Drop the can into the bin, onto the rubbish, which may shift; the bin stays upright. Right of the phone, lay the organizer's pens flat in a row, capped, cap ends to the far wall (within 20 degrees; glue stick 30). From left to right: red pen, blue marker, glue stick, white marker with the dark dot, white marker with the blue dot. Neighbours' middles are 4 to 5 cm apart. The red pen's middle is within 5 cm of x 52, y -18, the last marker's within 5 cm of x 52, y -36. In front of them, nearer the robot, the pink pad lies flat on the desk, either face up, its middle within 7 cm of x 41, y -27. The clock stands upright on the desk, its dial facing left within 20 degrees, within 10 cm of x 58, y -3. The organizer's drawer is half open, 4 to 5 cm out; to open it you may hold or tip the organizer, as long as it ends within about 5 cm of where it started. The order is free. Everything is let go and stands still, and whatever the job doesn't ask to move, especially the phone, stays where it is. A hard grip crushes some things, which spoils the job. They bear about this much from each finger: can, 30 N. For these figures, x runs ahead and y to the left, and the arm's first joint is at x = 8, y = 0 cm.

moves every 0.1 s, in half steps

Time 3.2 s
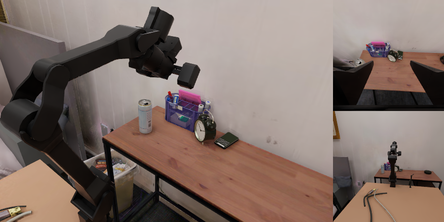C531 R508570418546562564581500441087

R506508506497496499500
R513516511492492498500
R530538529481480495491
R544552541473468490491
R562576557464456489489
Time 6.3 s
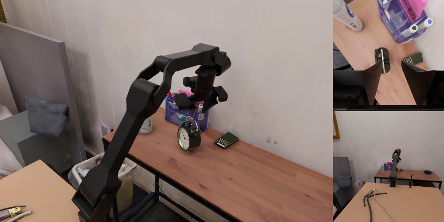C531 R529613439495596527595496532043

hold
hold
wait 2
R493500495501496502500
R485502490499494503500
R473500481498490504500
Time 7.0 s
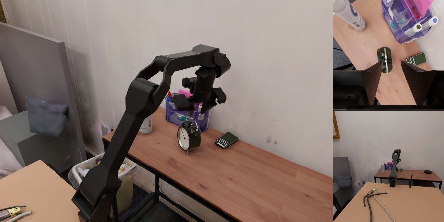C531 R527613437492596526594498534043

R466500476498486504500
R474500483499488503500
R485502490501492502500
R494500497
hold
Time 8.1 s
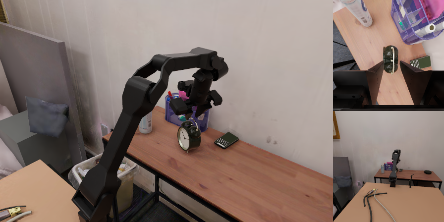C531 R524616436488596525590500543034

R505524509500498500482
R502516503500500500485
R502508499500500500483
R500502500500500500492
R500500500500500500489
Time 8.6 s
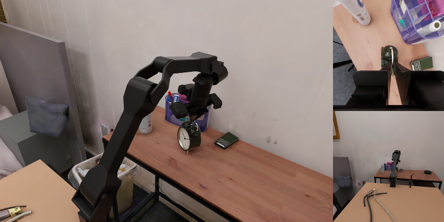C531 R524619436488596525590500544002

hold
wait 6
R501490497500502500500
R500482493500504500500
R505478485502528499500
R510482481502550499500
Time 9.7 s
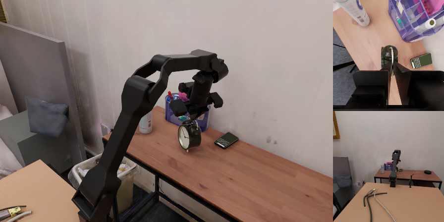C531 R525616434491596526594500533002

R512490477501572502500
R511496475501580502500
R512500472503584501500
R511500475503584501500
R510500478503578501500
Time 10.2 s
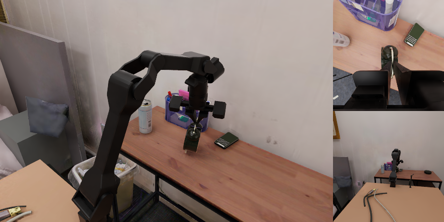C531 R528616429510596524594499465002

R509500479503570501500
R505508485501546502500
R505516493500526500500
R502516499500510500500
R500514500
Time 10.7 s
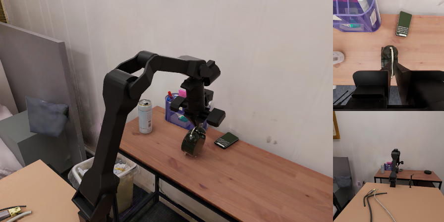C531 R529619426516597520579499439002

R501504502502500499538
R501500502502500499538
R500500500500500500527
R500502500500500500505
hold
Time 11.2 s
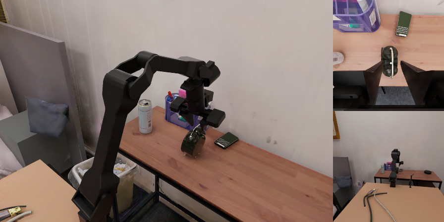C531 R529619426517596521579499439040

hold
hold
hold
R499486498
R499472498
R488442500503498498500
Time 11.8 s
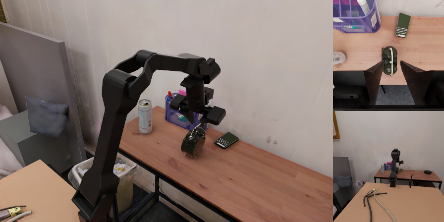C531 R529615426517596521579499439040

R477420504509496495500
R441430518527488487500
R410450528544482480500
R386470547555474475505
R380478560561474474505
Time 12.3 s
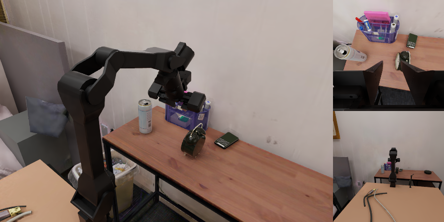C531 R509602433525581552587504451043

R382498576565472472517
R391516588563474473513
R403532592560476475522
R415536593556478477514
R437534575543482482517
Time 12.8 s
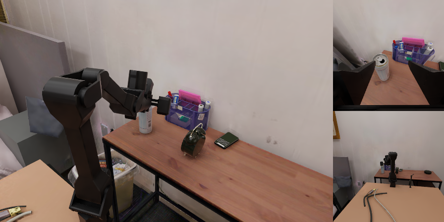C531 R483608453522538590597504475077

R451530560532486484506
R473520534518494492507
R485510518511496496500
R497502506
hold
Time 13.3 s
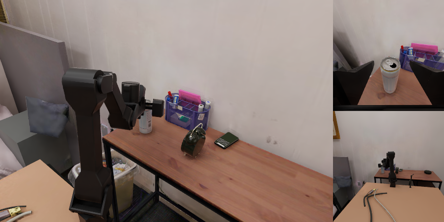C531 R478611460519525595598501480084

hold
hold
R499512510
R499522519
R502536524499500498495
R503546526500500500495
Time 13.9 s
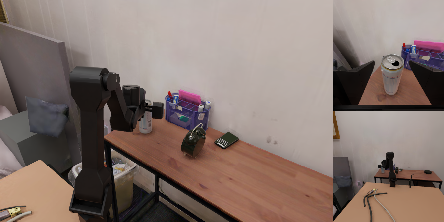C531 R478617463519526595598501480079

R505540520500500500492
R502524512
R501508506500500500492
R501502502500500500492
R501498502500500500492
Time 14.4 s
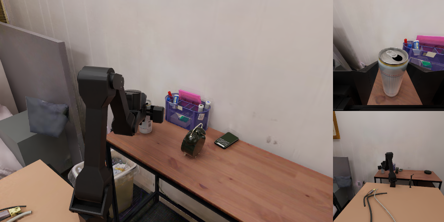C531 R479622465519526595598501480061

R500500500502500499492
R500498500502500499492
R500500500500500500492
R501498502500500500492
R500500500500500500495
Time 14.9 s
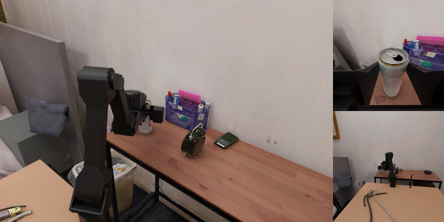C531 R479622465519526595598501480053

R500500500500500500492
R500498500500500500495
R500500500500500500495
R500500500500500500506
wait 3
R500484500
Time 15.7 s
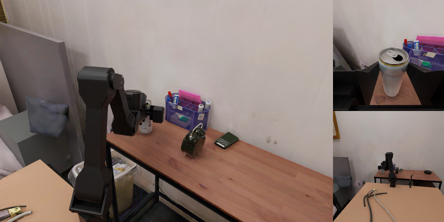C531 R479622465519526595598501480052

R498470501
R476460498488494500500
R452460493477490500500
R411486489455482498500
R383514484439476498500
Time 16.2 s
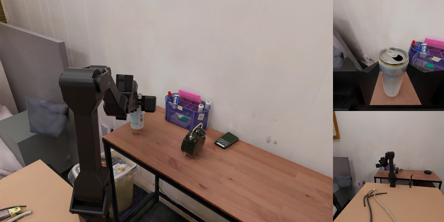C531 R466615464510546588599497490052

R364528479426470499500
R359528475421468499500
R362526475425468497500
R366528475427470498500
R394522480443478498500
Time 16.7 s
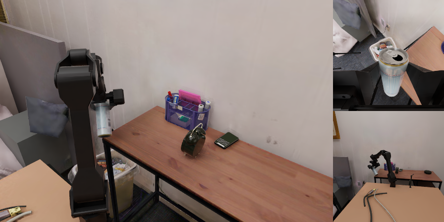C531 R433622458494590544598497519052

R419514484456482500500
R456510491475490500500
R476504495486496499500
R492502498
hold
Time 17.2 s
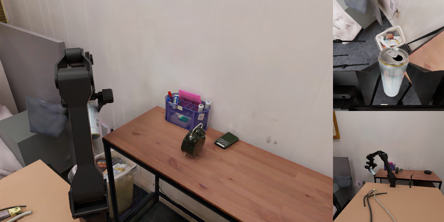C531 R424623457492596527597501525052

hold
hold
R500504509502504503500
R502508520503508505500
R504516548505522513500
R506522570505532520500
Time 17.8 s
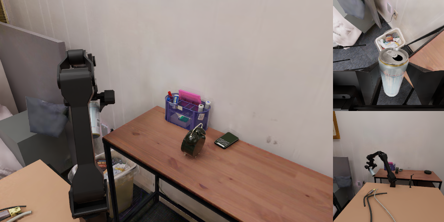C531 R425626463490595530599506515052

R508532599508548530500
R511538616511556535500
R512550622512562537500
R513556619512562537500
R511572611512558537500
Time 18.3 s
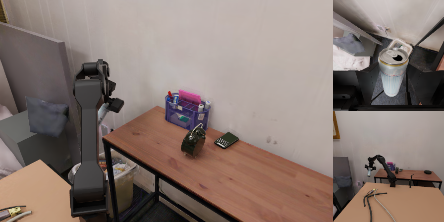C531 R428639492483587546588534468052

R507584602512556537500
R507598586510552533500
R508610571508548530500
R504618548507538524500
R502622531506532519500
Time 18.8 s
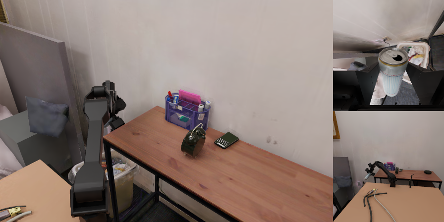C531 R430666509484579559558556441052

R502604515503522514500
R500582507503516510500
R499548503503508505500
R499524503
R501508502500502500533
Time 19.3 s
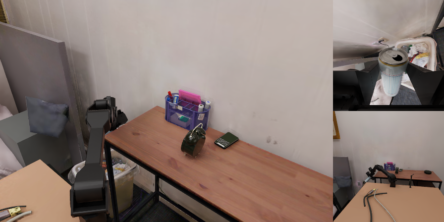C531 R430681509485577562549560437057

R501500502500502500533
R500500500500500500522
hold
hold
hold
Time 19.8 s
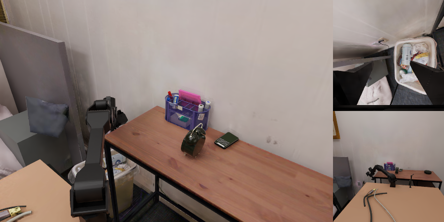C531 R430681509486577562548560436086

hold
hold
hold
hold
R500486500
R500472500
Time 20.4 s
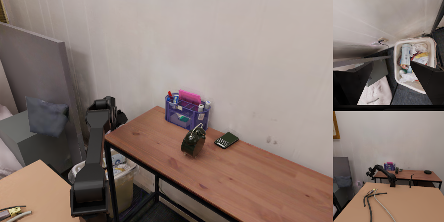C531 R430680509486577562548560436086

R502432499
R501398497
R509374492501500497500
R516366488501500495500
R542374476501502486491
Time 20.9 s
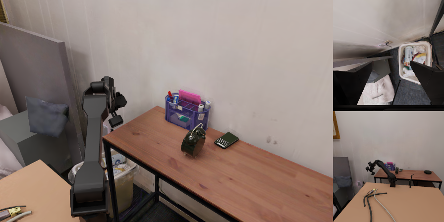C531 R432653508488577562550559436081

R557380467504502479491
R579402453505502472489
R595422444505502465491
R611450436507504459483
R618470433507504457493
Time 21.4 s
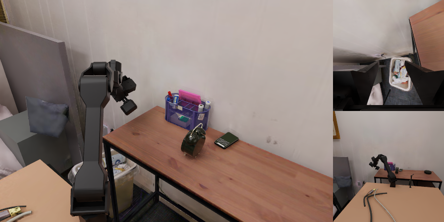C531 R454632496510574567564547439052

R622484431508504454480
R623492430508504454495
R622496431508502454480
R623496430508502454500
R622494428508504454479
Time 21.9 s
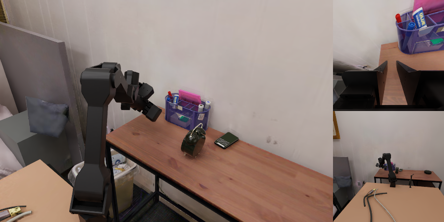C531 R484630479537559572577523441021

R622494428508504454494
R618500437507504457485
R615506443507502459500
R589522474505502472490
R563538501502500483500
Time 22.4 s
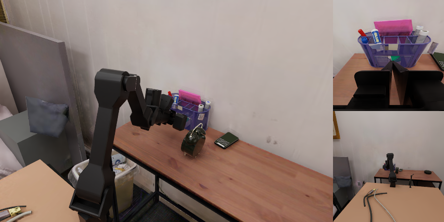C531 R511632467554540574580502440000

R531530514500500493500
R514518513
R504506507
hold
hold
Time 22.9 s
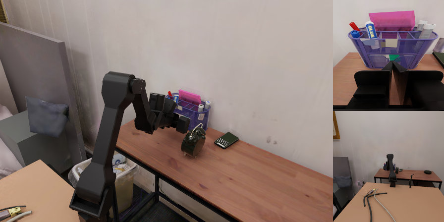C531 R513636469555538574580501440000

hold
R505502509
R511500515
R519500521
R523502524
R516510521
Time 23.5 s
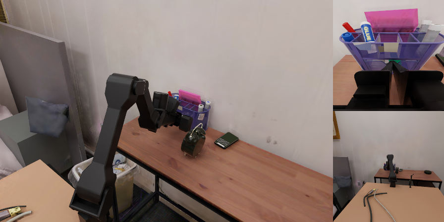C531 R517637473555539574580501440000

R510514513
R499512494
R486504483
R480506472
R477504472
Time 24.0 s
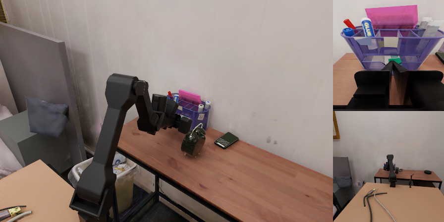C531 R515638471555538574580501440000

R477504472
R479504471
R485504478
R488504484
R495502491
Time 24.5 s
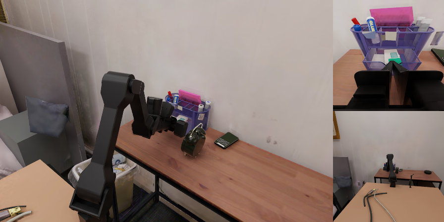C531 R511638465555538575580501440000

R498504497
R499502498
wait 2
R500490500
R500476500
R498436501499496503514
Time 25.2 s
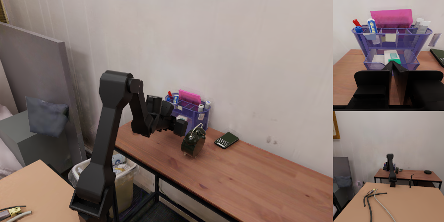C531 R511635465555539574580500441000

R497402502499494503508
R489406509495480503535
R484428516490470503524
R494452550489462504533
R505460585489460504512
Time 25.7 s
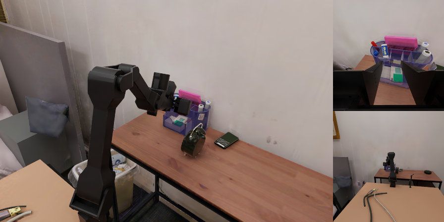C531 R509618472536546581591501459047

R513472587490468503507
R513482575492474502500
R511490547496486500500
R505494525498492501500
R500498509
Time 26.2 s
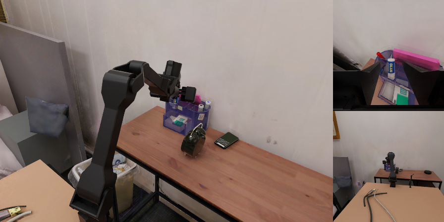C531 R511615485521551583597502474049

R502498503
hold
hold
hold
R502506508499500498495
R505512513501500497495
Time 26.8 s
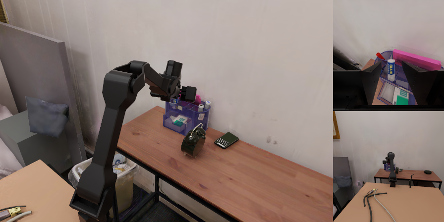C531 R512616486521551583597502475044

R505522518500500500495
R505524520500500500495
R503516517502498499495
R504512511500500500496
R501506506500500500495
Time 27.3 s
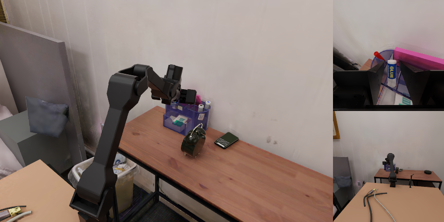C531 R513621490521551584597501475031

R501500502500500500495
R500500500500500500495
R500500500500500500495
R502500499500500500495
R500500500500500500495
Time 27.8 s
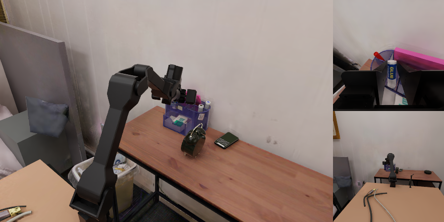C531 R513621490520551584597501475020

R500500500500500500495
R502500499500500500495
R500500500500500500495
R500500500500500500495
R502500499500500500508
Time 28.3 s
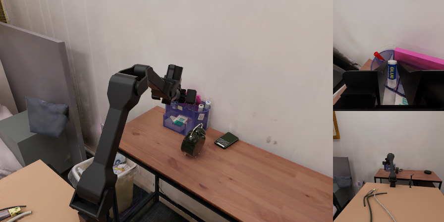C531 R513621490520551584597501476019

hold
hold
hold
R500486500
R500472500
R500442500
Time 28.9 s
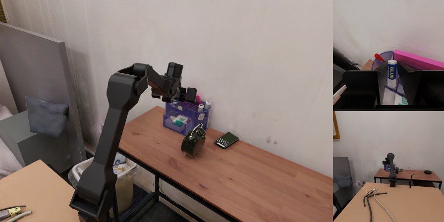C531 R513618490520551583597502475019

R499420498
R503400494
R506392487498502501500
R527430459491506505500
R545468433485510506500
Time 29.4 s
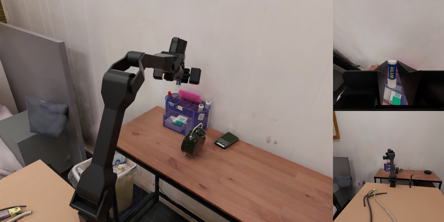C531 R516597485522554581596502473019

R568506406478514510500
R576522392473514513500
R580528385472516511500
R581530384472516511500
R578534386475514512500
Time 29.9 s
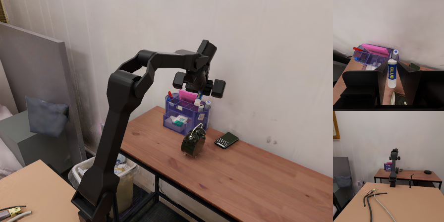C531 R536602458525573563591504459019

R578536386475514512500
R579542388474514510500
R579546388472514511500
R577550389474514510500
R575554390475514512500
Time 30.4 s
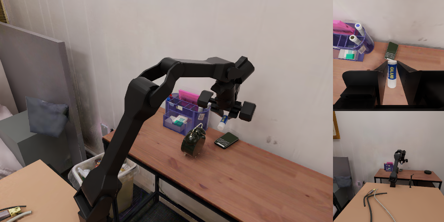C531 R556613430523588542585502448019

R575558393475514512500
R576558392475514512500
R575566397477512508500
R573574403479510507500
R560574431487506505500
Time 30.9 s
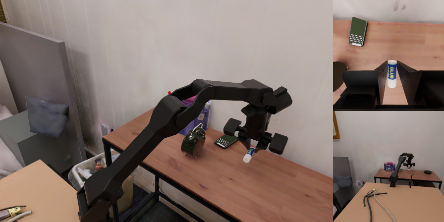C531 R575630405518596522579499439019

R546568455492502502500
R525546479
R515524489
R504506500
hold
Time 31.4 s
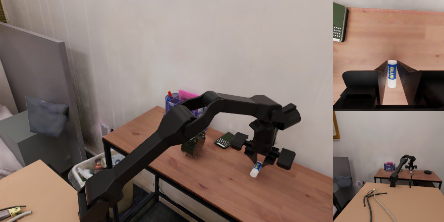C531 R579639400518597519579497439019

hold
hold
R500514500500500504500
R498528497498502508500
R495538496496502509500
R496540498496502509500
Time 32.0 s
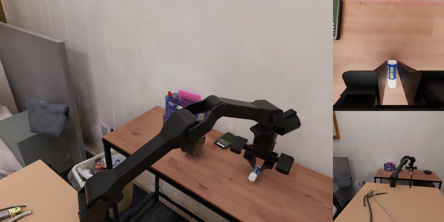C531 R579644400513598518579500439019

R500530500
R500520500
R500508500500500500514
R500502500500500500510
hold
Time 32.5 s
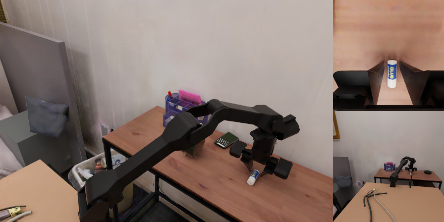C531 R579648400512598517579501438029

R500498500500500500495
hold
hold
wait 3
R499486498501500497500
R497472495501500495500
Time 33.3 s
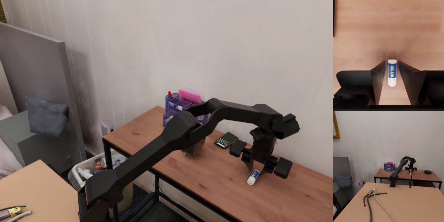C531 R578646400512598517579501438028

R484440504502494487500
R470418517501486481500
R446410551495472475508
R429414577491462473508
R421426596489456472509
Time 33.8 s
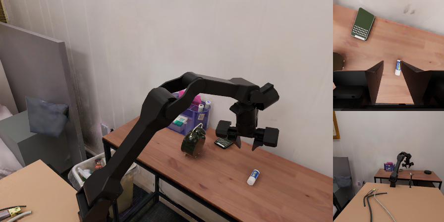C531 R567626411527594519589484456038

R424434601488456470500
R430452607487456468500
R432462610487456468500
R435472608485454469500
R437476607488456470500
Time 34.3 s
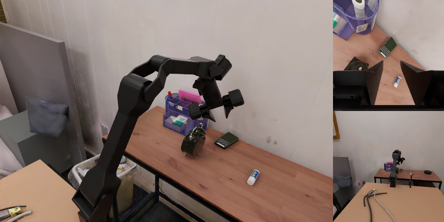C531 R549616437542587524590457497039

R443482606488456470500
R442484609487456468500
R443486611487456468500
R443490611487454468500
R443490611488456470500
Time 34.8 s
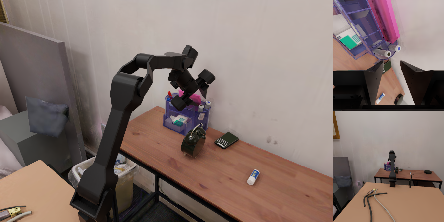C531 R534613464553578535569437535039

R443490611488456470500
R451492595490464474500
R460494578490470478500
R477496548495482487500
R489498525497490495500
